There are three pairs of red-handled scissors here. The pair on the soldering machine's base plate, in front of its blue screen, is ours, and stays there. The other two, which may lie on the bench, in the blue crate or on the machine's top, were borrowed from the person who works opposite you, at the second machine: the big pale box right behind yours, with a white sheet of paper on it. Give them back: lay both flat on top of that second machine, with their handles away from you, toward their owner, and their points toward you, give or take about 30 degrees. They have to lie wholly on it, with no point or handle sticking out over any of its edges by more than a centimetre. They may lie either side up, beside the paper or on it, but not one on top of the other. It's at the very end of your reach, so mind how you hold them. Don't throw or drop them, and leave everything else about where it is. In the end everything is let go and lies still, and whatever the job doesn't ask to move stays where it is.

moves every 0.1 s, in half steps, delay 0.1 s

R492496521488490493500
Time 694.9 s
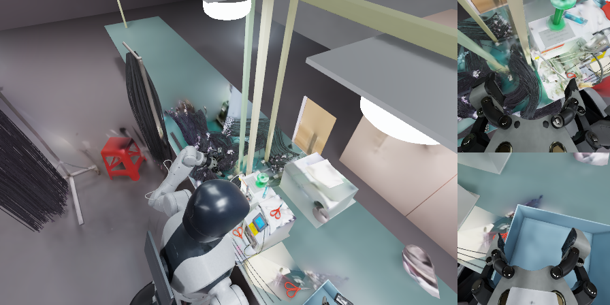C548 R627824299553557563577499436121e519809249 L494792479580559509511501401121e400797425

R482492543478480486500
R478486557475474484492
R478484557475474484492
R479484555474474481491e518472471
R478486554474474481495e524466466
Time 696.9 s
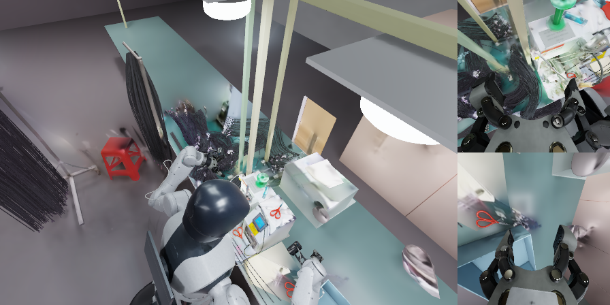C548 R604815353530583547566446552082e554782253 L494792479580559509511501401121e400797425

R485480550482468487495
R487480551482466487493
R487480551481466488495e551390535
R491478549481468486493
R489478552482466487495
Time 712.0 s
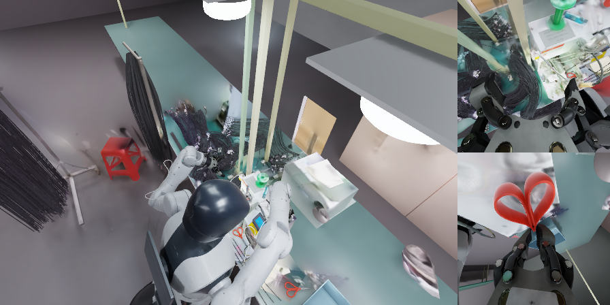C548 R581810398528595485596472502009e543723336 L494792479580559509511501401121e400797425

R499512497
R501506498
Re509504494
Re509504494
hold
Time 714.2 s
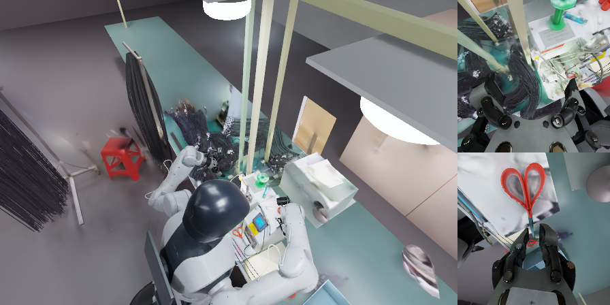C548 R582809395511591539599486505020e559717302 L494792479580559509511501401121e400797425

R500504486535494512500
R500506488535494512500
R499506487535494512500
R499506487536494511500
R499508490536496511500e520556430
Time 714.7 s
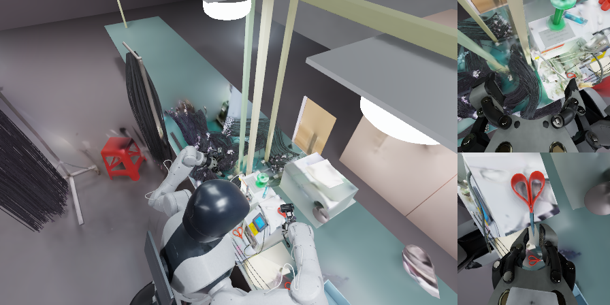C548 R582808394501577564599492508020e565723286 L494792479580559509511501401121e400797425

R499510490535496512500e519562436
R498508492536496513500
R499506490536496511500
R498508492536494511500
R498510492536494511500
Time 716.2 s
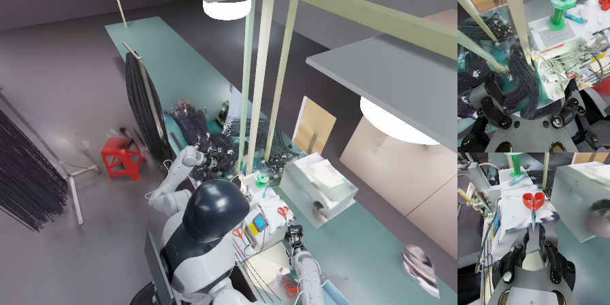C548 R582810391486524596599500515020e569749269 L494792479580559509511501401121e400797425

R499500502500500500480
R499500502500500500490
hold
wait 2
R521470511494508501499
R543438525490514501499
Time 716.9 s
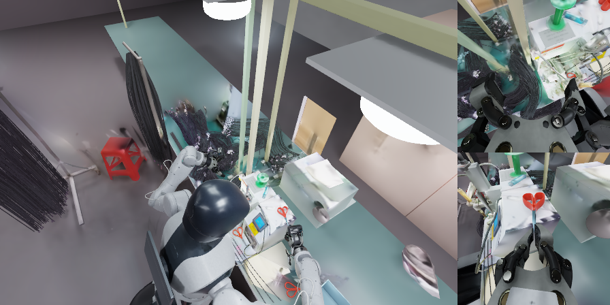C548 R585808392489528595599502511002e569747270 L494792479580559509511501401121e400797425

R560438536487522499499
R563462539483526501499
R536486525487516501499e503494514
R540486527491520499499e504502517
R555494532487530501499
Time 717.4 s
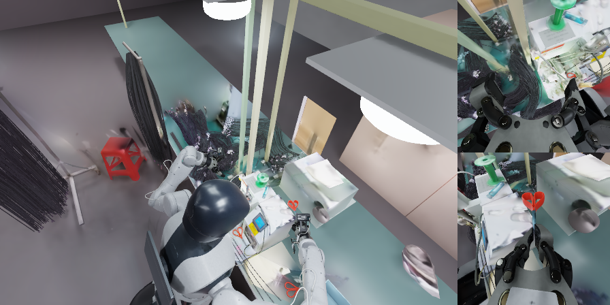C548 R597802399506538592600503493002e569742274 L494792479580559509511501401121e400797425

R534494524492518502499
R532492527494520498499
R556496531491532499499
R559492542493534500499
R557496541494536498499
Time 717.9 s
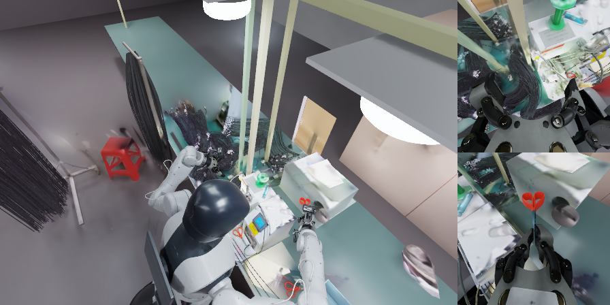C548 R612801407532546583593502463002e570743284 L494792479580559509511501401121e400797425

R555502537498536496499e503524556
R551504539499536494499e501532558
R553510536502536497499
R548510537505536496499
R550510534507536493499
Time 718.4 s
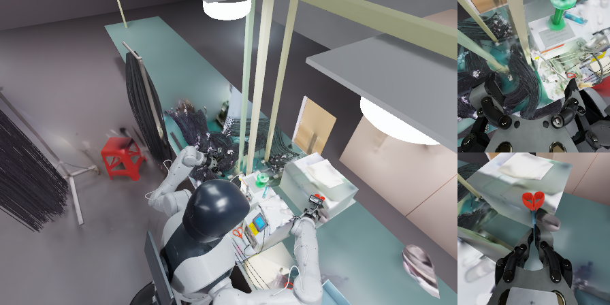C548 R626802414558544569577498436002e569748298 L494792479580559509511501401121e400797425

R547512534509534489499
R549516535512534489499
R547520534514530490499
R527516524509518494499
R523516519504510498499
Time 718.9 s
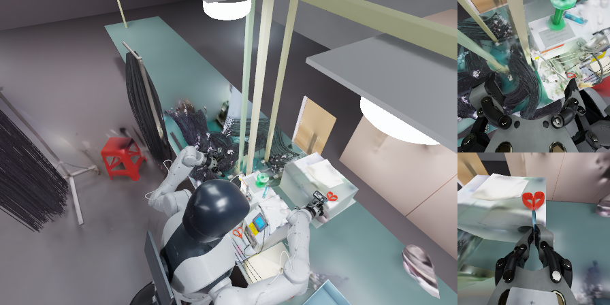C548 R638805421578532554557499418002e564758315 L494792479580559509511501401121e400797425

R529510518502506497499
R528510515502506497499
R520510513
R517508511501502498499
R515506510
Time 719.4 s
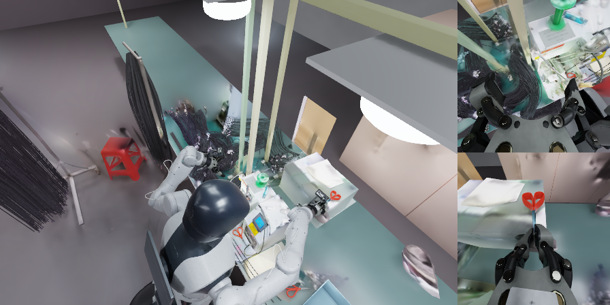C548 R644807424580530552554500416002e558764325 L494792479580559509511501401121e400797425

R512506507501504498499
R512506507
R511506509
R512504507501502498499
R507502504
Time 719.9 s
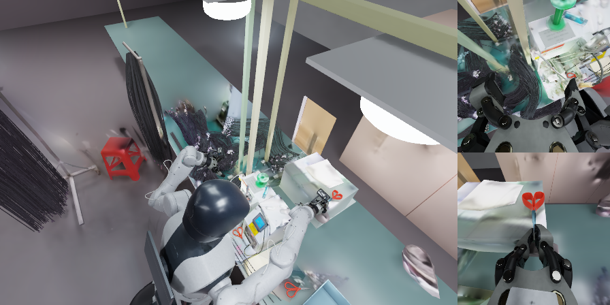C548 R647808426582529550552501415002e554766330 L494792479580559509511501401121e400797425

hold
hold
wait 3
R502504497
R503510495498498499499
R504512493
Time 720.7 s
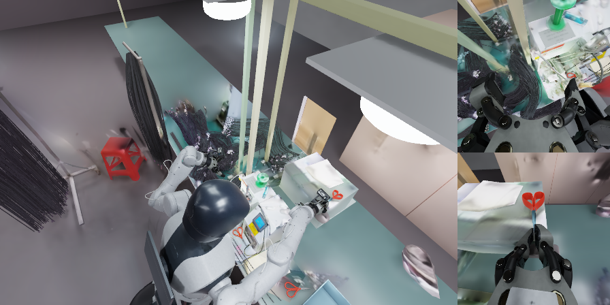C548 R647809426581528551553500415002e552767332 L494792479580559509511501401121e400797425

R506512490
R506512490500498500499
R505512492
R504506493
hold
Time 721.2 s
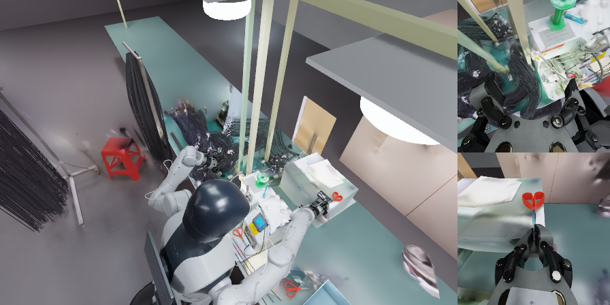C548 R648812425581529552554500416002e553768331 L494792479580559509511501401121e400797425

hold
hold
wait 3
R502500501500500500514
R502500501500500500513
R500502500500500500511
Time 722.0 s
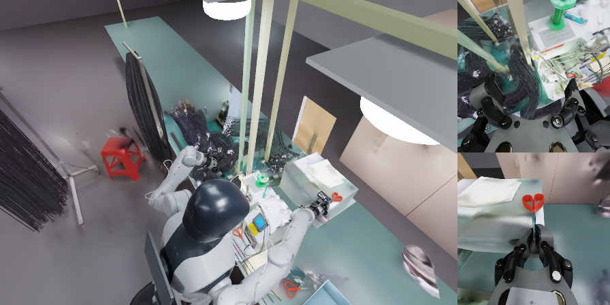C548 R648811425581528551554500416012e553769331 L494792479580559509511501401121e400797425

R497504501
hold
hold
hold
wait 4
R481494486497500501512
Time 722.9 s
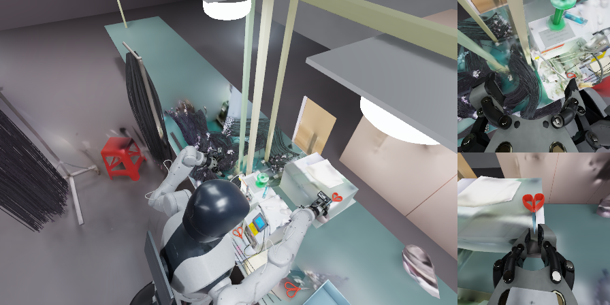C548 R647812424581529551554499416016e556767327 L494792479580559509511501401121e400797425

R477492483497500501512
R465482473497496501508
R455478460496498500500
R465484473
R477496465484494499500
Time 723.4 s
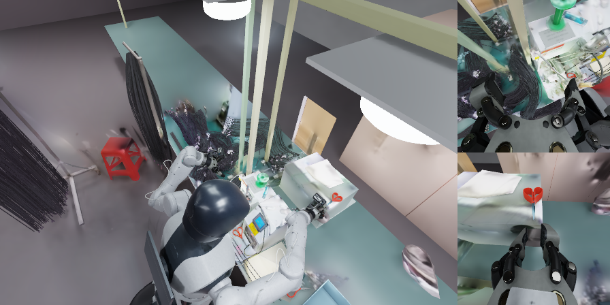C548 R639810418580531551555496416026e564761316 L494792479580559509511501401121e400797425

R474508448469492497500
R475512439464488496500
R480512442464486496500
R486514444462486497505
R486514447462486497505
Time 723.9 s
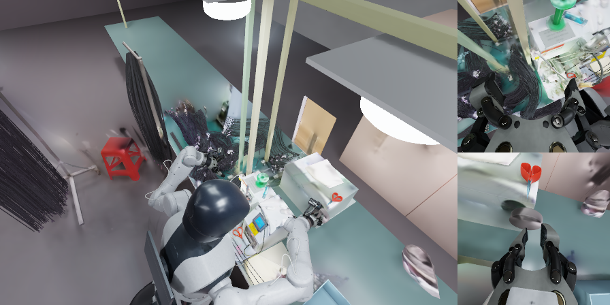C548 R633815405576545548563471428027e568751306 L494792479580559509511501401121e400797425

R485514448464484496500e504456474
R485516448466484498500e503460476
R488518448465484499500
R490516449465482499500
R489516450466480498500
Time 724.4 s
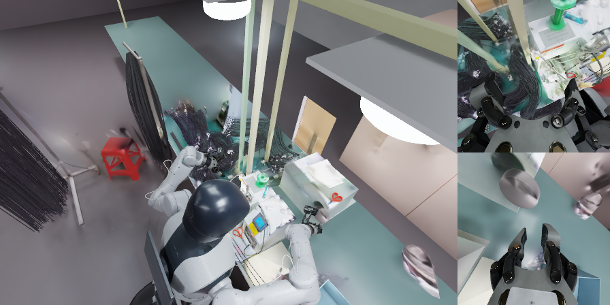C548 R628821391568560542573449454030e568739302 L494792479580559509511501401121e400797425

R488518448466480498500
R487520449467480500500
R489518450467480500500
R490520451467478500500
R488520455468476501500e497482489
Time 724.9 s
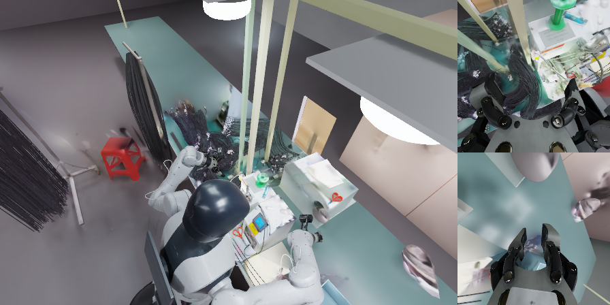C548 R625827380561571536579441482030e567732300 L494792479580559509511501401121e400797425

R488522455469476500500e499486487
R488522455471478501500
R487524454470476502500
R487522456470474502500
R488524459472474503500
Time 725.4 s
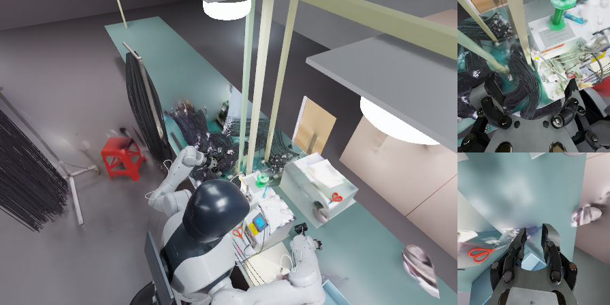C548 R621834369552581528580443517030e566728299 L494792479580559509511501401121e400797425

R487524461473474505500
R488526462473472505500
R488526462473472505500
R490524463473472505500
R489524465476472504500e501504498
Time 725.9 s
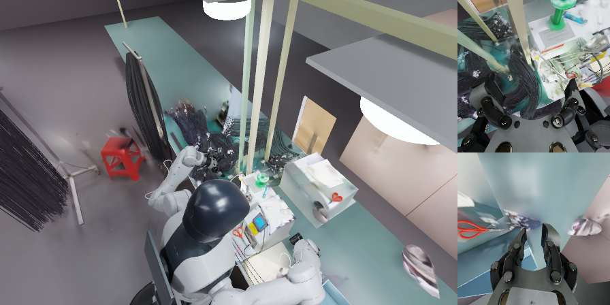C548 R617841359541589519574455549030e565727300 L494792479580559509511501401121e400797425

R491526466478470505500e504508498
R486530465477470509500
R487530464477470509500
R488530466479470508500
R487532464479470508500
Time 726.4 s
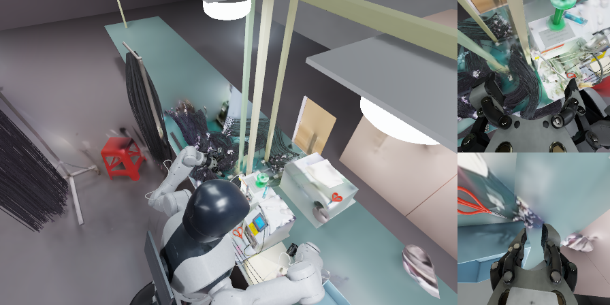C548 R614848350531595511559472576030e565728302 L494792479580559509511501401121e400797425

R486532465479470511500
R486532465481468512500
R488532466482468510500e505520503
R486532465481468512500e506522502
R485532467483470513500
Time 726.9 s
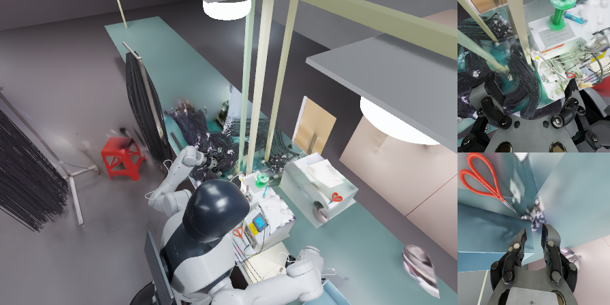C548 R610856341519598501535492593030e566732304 L494792479580559509511501401121e400797425

R488532466484470514500
R486532465484468514500
R487530468487470513500
R488526474490474512500
R492520479491480511500
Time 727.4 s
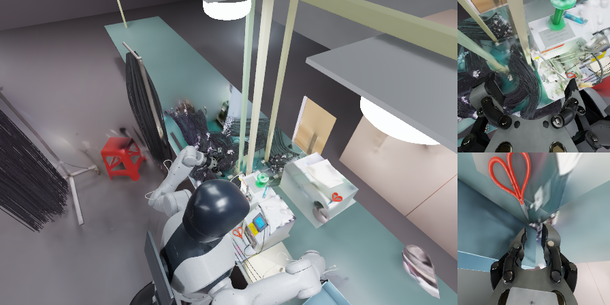C548 R607864333508599493509507599030e566736307 L494792479580559509511501401121e400797425

R496512488495490504500
R498510492496490502500
R496510491497488505500
R495510490496490507500
R495510490495490504500
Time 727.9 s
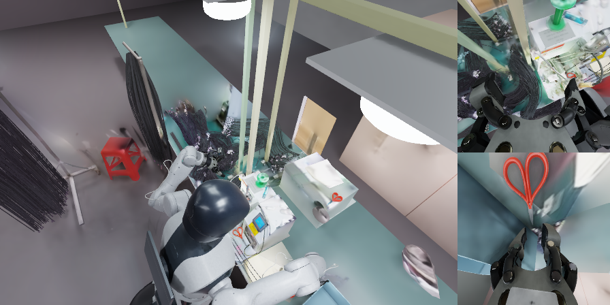C548 R606867329504599488498512599030e566739309 L494792479580559509511501401121e400797425

R496510491497488505500
R494510491496488507500
R497506493498494503500
Re503504495
hold
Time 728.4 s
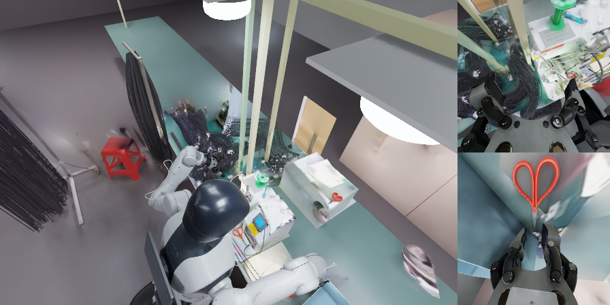C548 R605868328501599487492514599030e566741310 L494792479580559509511501401121e400797425

hold
hold
hold
R498506499
R499512497
R499516497
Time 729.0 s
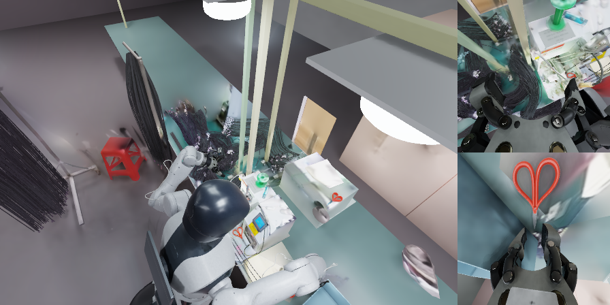C548 R605869328501599487492513599030e566742309 L494792479580559509511501401121e400797425

R501514498
R499514497498502499500
R501510498
R500510500
R501510503
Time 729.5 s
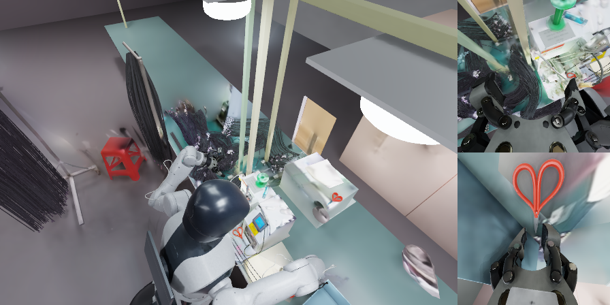C548 R604872327501599486492514599030e567745310 L494792479580559509511501401121e400797425

R499514502
R499514502
R500516500
R502510501
R501510503
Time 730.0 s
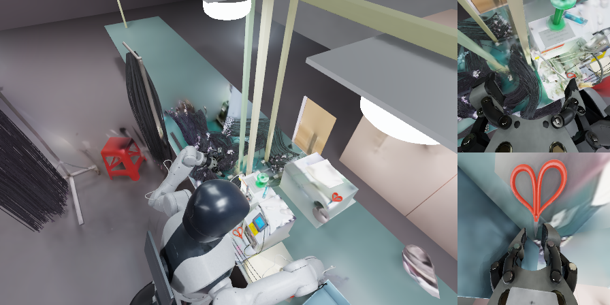C548 R604876326501599486492515599030e567748310 L494792479580559509511501401121e400797425

R501510503
R501514503
R501514503
R501516503
R501510503
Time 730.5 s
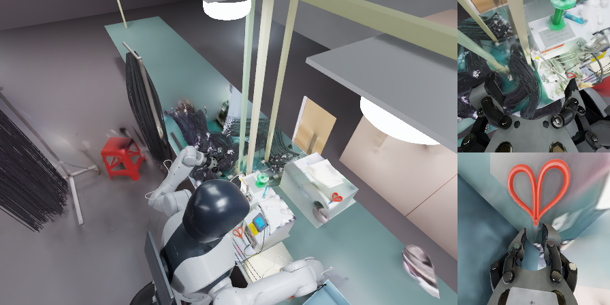C548 R604879326501599486493515599030e567750310 L494792479580559509511501401121e400797425

R501506503
R501504506
R501504506
R502504504
R502506504
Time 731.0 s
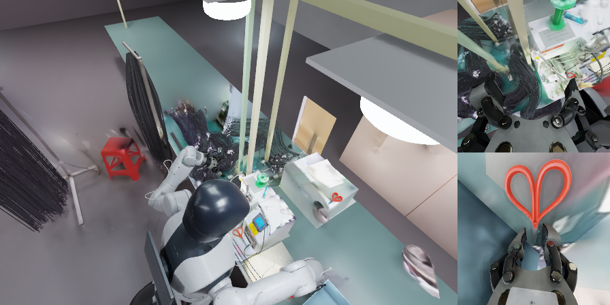C548 R604880326501599486493514599030e567752310 L494792479580559509511501401121e400797425

R500500500
R500500500
R500498500
hold
hold
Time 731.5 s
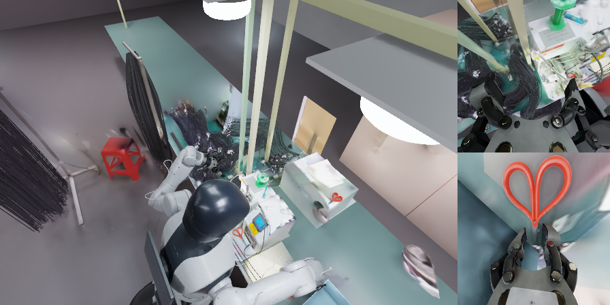C548 R605880326502599486493514599030e567752310 L494792479580559509511501401121e400797425

R500502500500500500486
R498504499500500500486
R500504500500500500475
R502502501500500500482
R502500501500500500490
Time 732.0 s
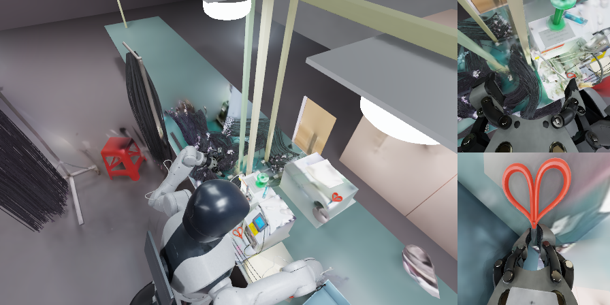C548 R604881326501599486493514599011e567752310 L494792479580559509511501401121e400797425

R502500501500500500490
R502500501500500500490
R488464523501502498490
R474428545
R469400561508512498490
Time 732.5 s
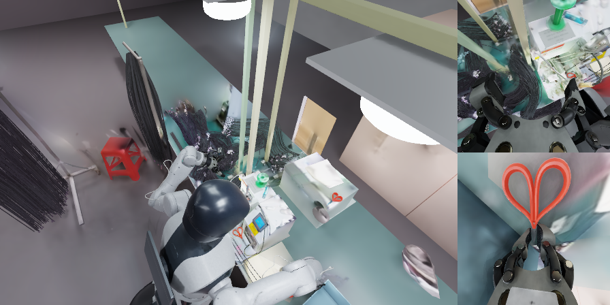C548 R601875329501599485494515599011e566746309 L494792479580559509511501401121e400797425

R471396557513520494490
R469396549516526493490
R466396547516528493490e494418442
R466396547518530495490e490426437
R464396550521530497490
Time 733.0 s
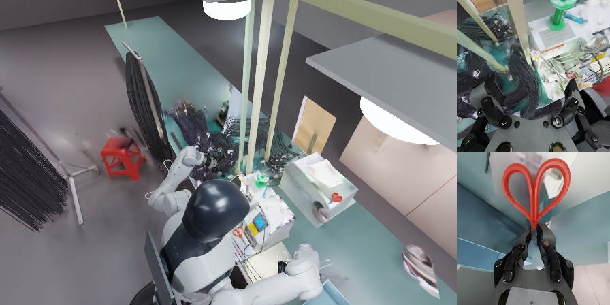C548 R593851341504600497518503598011e564725303 L494792479580559509511501401121e400797425

R467394545518530497490
R467394545518530497490
R467398548518532497490
R469402549517532499490
R472408551516532501490
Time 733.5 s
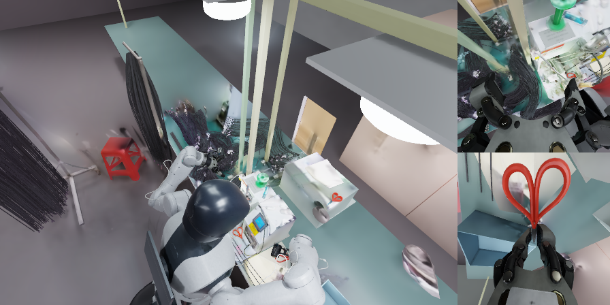C548 R584827353506599510546488588011e558710294 L494792479580559509511501401121e400797425

R476414553513532501490e469460492
R481426557508532505490e474470512
R483436560506532509490
R493450564502534508490
R496460563497532508490
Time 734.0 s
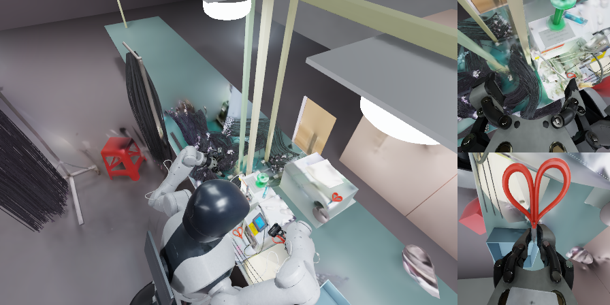C548 R578809368503599515575488565011e551704300 L494792479580559509511501401121e400797425

R502476565494530510490
R503488566491530511490e497524572
R507498564488530511490e504540573
R503502566489530514490
R507504561488526511490
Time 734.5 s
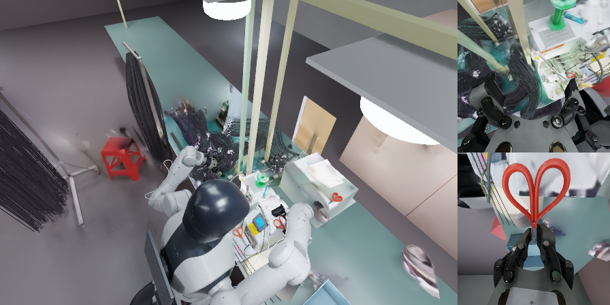C548 R579807382494600507590502544011e549708314 L494792479580559509511501401121e400797425

R507504552489522507490
R506504544491518506490e514556537
R503504525495510504490e520540513
R497504524498508506490
R501500522497510505490
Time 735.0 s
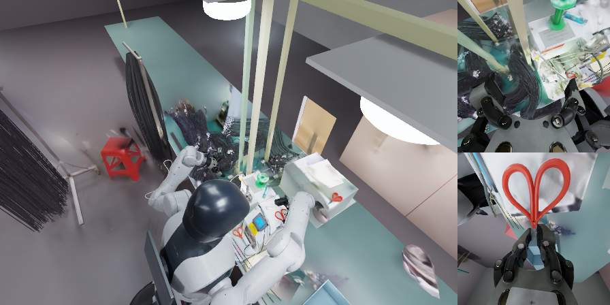C548 R580807390490599500595510530011e550719325 L494792479580559509511501401121e400797425

R501500524496510502490
R501500522496508502490
R499500521498506503490
R500500519498508503490
R500500519498508503490
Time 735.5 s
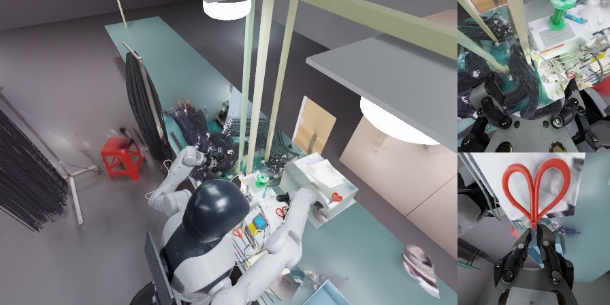C548 R580807394487599497597513522011e550725330 L494792479580559509511501401121e400797425

R500500514
R499502509
R498500503
hold
hold
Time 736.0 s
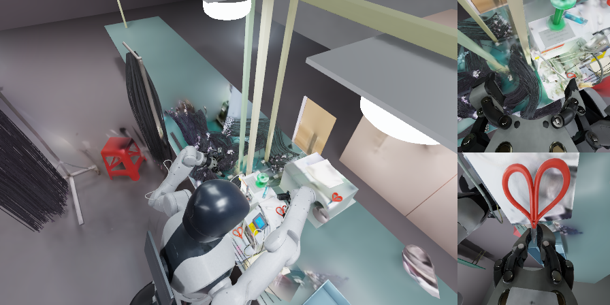C548 R580808396486599497597514521011e550728332 L494792479580559509511501401121e400797425

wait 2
R498506503
R500512504
R500516500
R503516499
R501516498
R500518500
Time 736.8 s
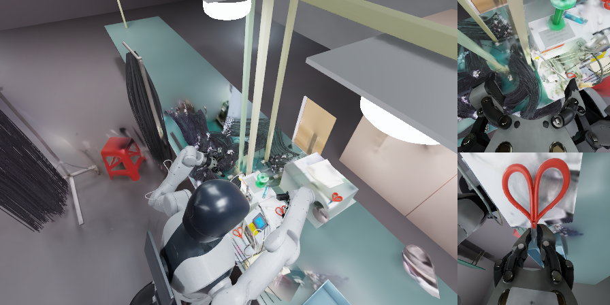C548 R580810396486599497597514521011e550729332 L494792479580559509511501401121e400797425

R500512500
R501508498
hold
hold
hold
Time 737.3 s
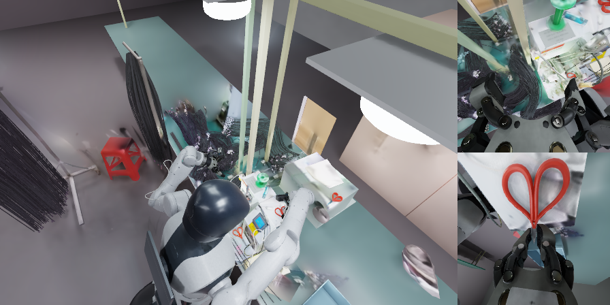C548 R580812396486599497597515521011e550730333 L494792479580559509511501401121e400797425

hold
R503500499498500499514
R500500500498500499511
R500500500500500500508
hold
hold
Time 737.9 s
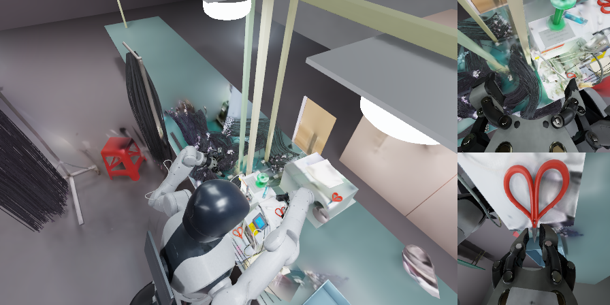C548 R580812396486599497597514520021e551729331 L494792479580559509511501401121e400797425

hold
R503498492513502501500
R506498483529504502500
R510492469534504502500
R509490468533504504500
R506490475535504505500e535470404
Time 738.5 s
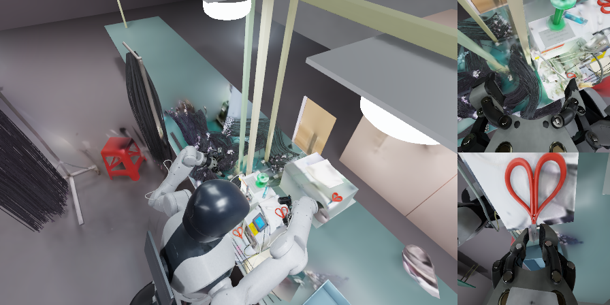C548 R581812393484596523597511522021e555720317 L494792479580559509511501401121e400797425

R505492477537504505500e537486400
R500494481539504506500
R502494482536504506500
R502496485536504506500
R504500486536504506500
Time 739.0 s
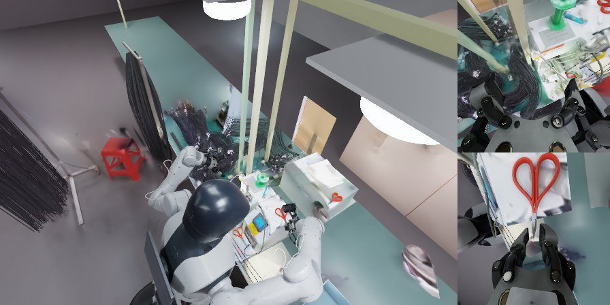C548 R582811390482584551597507523021e562719298 L494792479580559509511501401121e400797425

R501502487536504506500
R501504487536504506500e525546423
R500506488536504506500e523552427
R501504491537506509500
R499504490535504508500
